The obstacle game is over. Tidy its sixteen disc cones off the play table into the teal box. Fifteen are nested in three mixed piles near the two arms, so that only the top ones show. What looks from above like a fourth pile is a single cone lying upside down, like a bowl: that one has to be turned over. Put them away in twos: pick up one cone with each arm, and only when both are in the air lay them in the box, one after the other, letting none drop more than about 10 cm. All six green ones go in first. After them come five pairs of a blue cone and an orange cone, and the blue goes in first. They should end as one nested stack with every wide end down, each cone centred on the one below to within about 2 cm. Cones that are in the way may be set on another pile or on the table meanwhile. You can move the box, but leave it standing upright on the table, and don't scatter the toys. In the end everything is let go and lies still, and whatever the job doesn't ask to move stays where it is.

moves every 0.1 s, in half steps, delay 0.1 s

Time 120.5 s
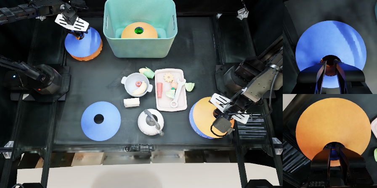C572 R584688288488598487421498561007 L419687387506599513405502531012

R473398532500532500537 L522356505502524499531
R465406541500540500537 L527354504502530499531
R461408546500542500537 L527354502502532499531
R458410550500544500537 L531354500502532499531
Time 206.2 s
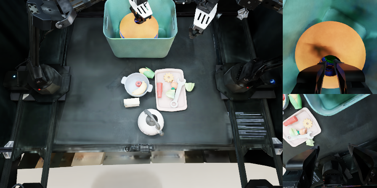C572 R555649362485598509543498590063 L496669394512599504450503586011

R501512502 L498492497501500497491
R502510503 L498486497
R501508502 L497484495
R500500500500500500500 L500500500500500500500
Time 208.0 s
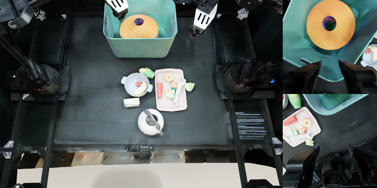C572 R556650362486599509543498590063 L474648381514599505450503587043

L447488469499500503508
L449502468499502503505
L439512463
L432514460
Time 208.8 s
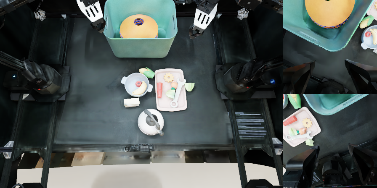C572 R556650362486599509543498590063 L454647369514599505451503587062

L470514483
L477514486
L481514488
L482514490
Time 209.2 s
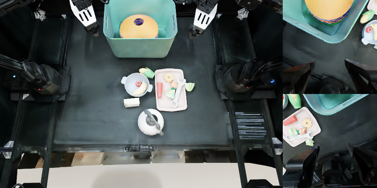C572 R556650362486599509543498590063 L449648366515599505451503587062

L483514492
L484514494
L485514491
L490510495
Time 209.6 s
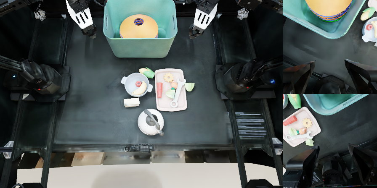C572 R556650362486599509543498590063 L447648364515599505451503587062

L494510499
L497510499
L497510499
L498510501
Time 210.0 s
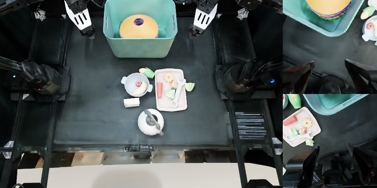C572 R556650362486599509543498590063 L446649364515599505452503587062

L500508500
L500506500
L500506500
hold
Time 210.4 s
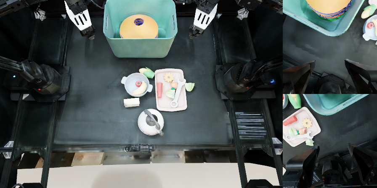C572 R556650362486599509543498590063 L445649364514599505452502587062

hold
hold
hold
hold
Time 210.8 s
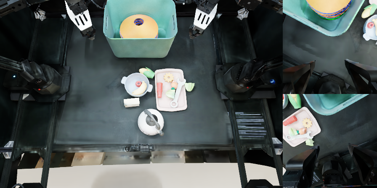C572 R556650362486599509543498590063 L446650364513599505451502587062

hold
hold
hold
hold
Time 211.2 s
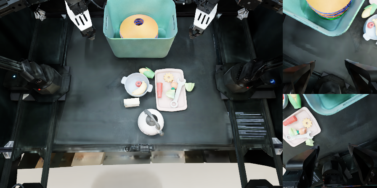C572 R556650362486599509543498590063 L446650364513599505451502587062

hold
hold
hold
hold
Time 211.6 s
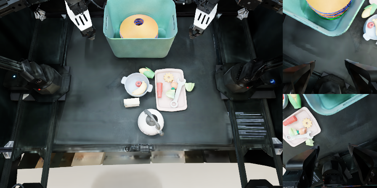C572 R556650362486599509543498590063 L446650364513599505451502587062

hold
hold
hold
hold
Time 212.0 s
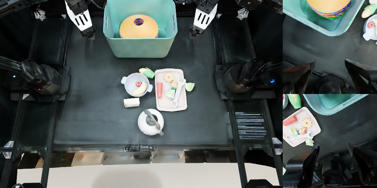C572 R556650362486599509543498590063 L446650364513599505451502587062

done
